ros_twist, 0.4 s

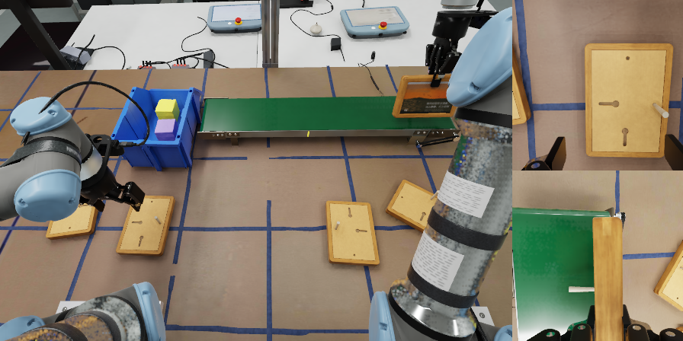R 666 -466 205, -38 0 -93, -93 0 38, 22. L 315 357 121, 0 0 -100, 0 -100 0, 88. Camera 3 -7 746, 56 4 -83, 2 -100 -4

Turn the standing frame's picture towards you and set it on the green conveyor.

right_twist: {linear: {x: -0.002, y: 0.001, z: 0.001}, angular: {x: 0.00, y: 0.00, z: 0.00}}
right_gripper: {position: 0.000}
left_twist: {linear: {x: 0.000, y: 0.000, z: 0.000}, angular: {x: 0.00, y: 0.00, z: 0.00}}
left_gripper: {position: 0.088}
